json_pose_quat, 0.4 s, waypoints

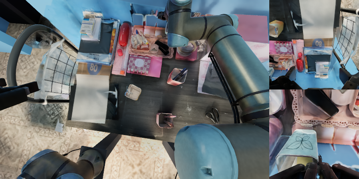R 872 -43 139, 48 -1 -88, -3 100 -3, 3. L 380 361 439, 49 0 -87, 0 100 0, 88. Camera 364 45 688, 15 9 -98, 13 -99 -7
{"right": {"position": [0.872, -0.043, 0.139], "rotation": [0.249, -0.019, 0.968, -0.012], "gripper": 0.003}, "left": {"position": [0.380, 0.361, 0.439], "rotation": [0.254, -0.001, 0.967, -0.001], "gripper": 0.088}}

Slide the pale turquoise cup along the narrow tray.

{"right": {"position": [0.871, -0.048, 0.139], "rotation": [0.254, -0.023, 0.967, -0.010], "gripper": 0.000}}
